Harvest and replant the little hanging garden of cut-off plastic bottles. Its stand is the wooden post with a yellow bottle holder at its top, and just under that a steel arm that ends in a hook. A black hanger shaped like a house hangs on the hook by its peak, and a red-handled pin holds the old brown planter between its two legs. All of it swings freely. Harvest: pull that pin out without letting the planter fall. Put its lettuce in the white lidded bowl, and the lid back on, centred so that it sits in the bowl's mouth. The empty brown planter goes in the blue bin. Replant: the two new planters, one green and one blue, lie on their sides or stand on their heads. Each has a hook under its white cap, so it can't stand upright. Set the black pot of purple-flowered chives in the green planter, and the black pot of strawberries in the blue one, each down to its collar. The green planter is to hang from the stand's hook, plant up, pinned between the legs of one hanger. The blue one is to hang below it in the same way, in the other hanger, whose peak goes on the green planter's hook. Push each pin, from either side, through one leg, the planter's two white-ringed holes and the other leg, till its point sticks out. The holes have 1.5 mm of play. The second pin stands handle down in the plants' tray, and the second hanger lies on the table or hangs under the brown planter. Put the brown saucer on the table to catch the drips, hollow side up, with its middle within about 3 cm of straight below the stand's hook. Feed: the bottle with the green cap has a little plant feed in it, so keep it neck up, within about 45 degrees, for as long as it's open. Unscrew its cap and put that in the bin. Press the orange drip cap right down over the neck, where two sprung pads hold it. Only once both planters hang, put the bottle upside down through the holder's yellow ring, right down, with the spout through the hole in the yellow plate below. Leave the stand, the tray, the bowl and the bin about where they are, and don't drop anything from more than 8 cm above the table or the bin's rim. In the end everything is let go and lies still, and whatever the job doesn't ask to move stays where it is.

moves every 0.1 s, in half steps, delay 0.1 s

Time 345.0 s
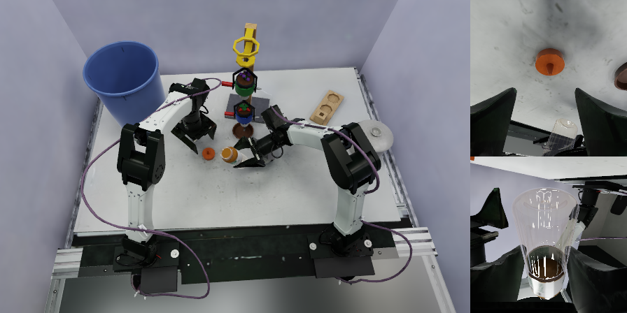C562 R491707356416549475537516409051 L466722379497600503566500575074

L523522491490500495500
L521518487490500495500
L517514485490500497500
L517510485492502498500
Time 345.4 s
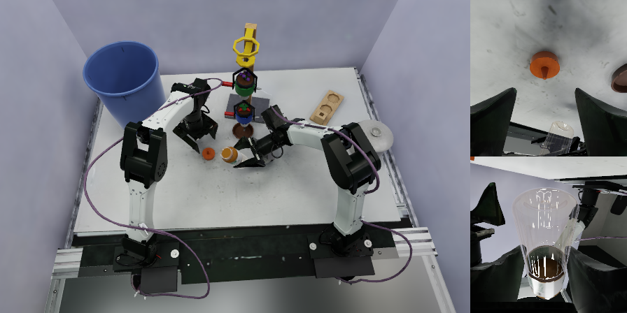C562 R491707356416549475537516409051 L467724380498600502566500575074

L515508485492502498500
L513508483492502498500
L513508481492502498500
L511508483492502500500
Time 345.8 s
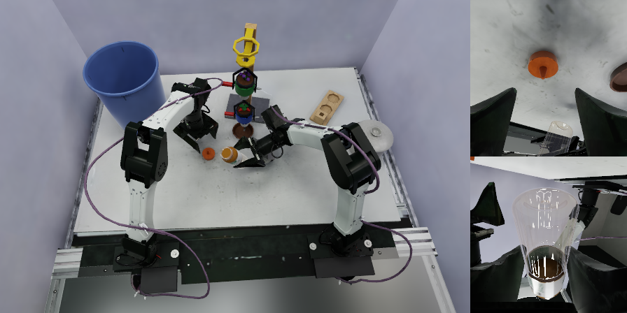C562 R491707356416549475537516409051 L468724380499600501566500575074

L507508484492500500500
L501506488494498500500
L498502494
L496498496
